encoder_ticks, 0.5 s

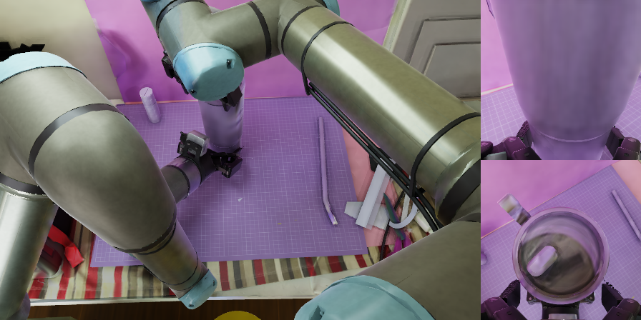R joints 116 -76 88 -109 -100 237, 518 44 245, 18 -10 -98, -51 -86 0, 88. L joints 44 -48 135 -236 -76 172, 545 26 42, 75 -43 -49, -50 -87 0, 78. Camera 8 -32 843, 52 2 -85, 0 -100 -2
3366,1188,3044,806,913,4741,88,2545,1499,3579,-634,1188,4007,78

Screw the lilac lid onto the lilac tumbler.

3365,1177,3021,838,915,4738,88,2545,1493,3582,-625,1185,4004,88
